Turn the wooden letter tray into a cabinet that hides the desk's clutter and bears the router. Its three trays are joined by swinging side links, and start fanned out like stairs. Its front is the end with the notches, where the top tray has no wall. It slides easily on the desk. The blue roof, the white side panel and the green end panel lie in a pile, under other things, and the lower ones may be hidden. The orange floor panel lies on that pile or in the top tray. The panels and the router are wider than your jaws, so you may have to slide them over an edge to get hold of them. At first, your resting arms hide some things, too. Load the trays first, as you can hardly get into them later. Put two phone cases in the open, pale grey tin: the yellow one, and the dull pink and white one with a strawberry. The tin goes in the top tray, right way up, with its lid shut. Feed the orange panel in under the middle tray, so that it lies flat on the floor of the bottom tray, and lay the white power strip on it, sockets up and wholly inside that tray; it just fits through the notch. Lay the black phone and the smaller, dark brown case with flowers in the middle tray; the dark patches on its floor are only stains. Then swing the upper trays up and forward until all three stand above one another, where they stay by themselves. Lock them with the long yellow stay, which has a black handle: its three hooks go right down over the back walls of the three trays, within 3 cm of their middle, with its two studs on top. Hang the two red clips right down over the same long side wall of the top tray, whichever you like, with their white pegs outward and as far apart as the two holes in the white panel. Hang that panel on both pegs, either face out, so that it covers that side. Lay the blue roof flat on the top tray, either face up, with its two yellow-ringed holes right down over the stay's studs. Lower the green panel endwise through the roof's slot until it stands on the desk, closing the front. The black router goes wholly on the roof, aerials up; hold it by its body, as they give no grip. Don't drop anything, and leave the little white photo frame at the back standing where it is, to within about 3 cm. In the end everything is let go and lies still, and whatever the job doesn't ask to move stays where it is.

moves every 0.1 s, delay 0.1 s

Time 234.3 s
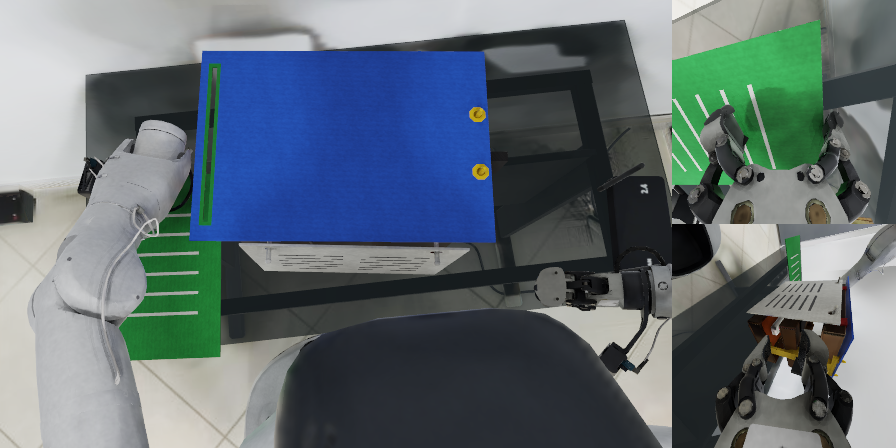C578 R578710265409541505460410515039e641618222 L401768316462592495512511599110e426655260

L504504483
L504504483e493487501
L504502484e496487503
L502501484
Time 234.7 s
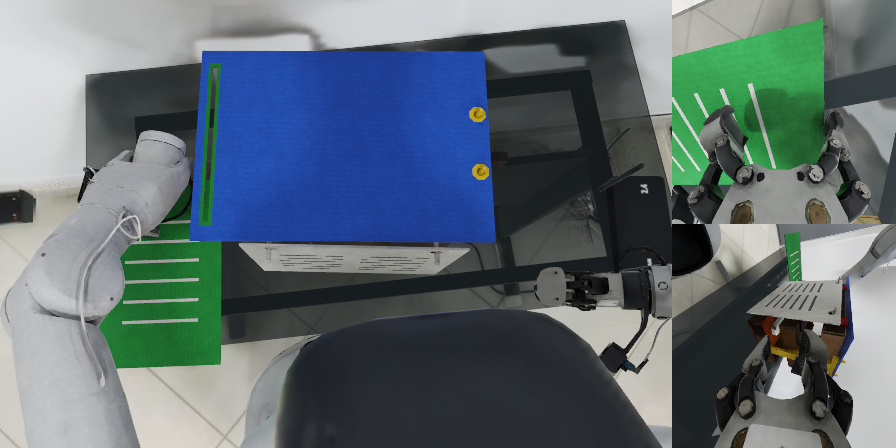C578 R578710265409541505460410515039e641618222 L402768312463593495511510599110e422651259

L503501486
L502501486
L502502487
L502501489
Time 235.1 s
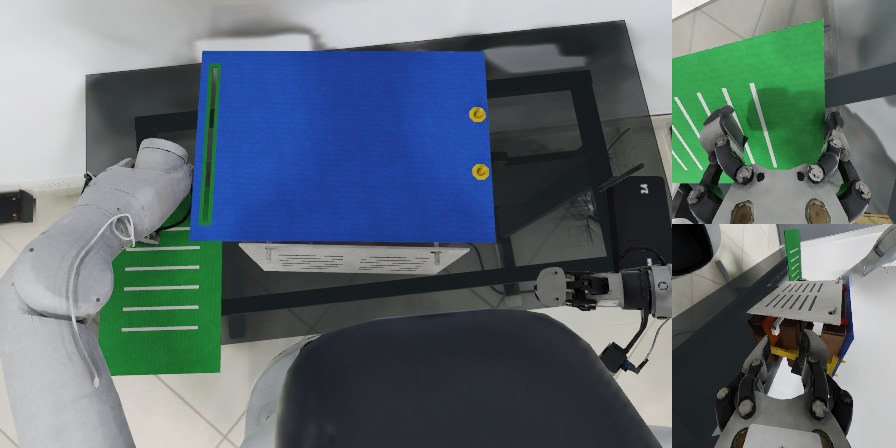C578 R578710265409541505460410515039e641618222 L402768309462593495512510599110e420648260

L501502491e502494502
L501502494e504496503
L500501495
L501501495
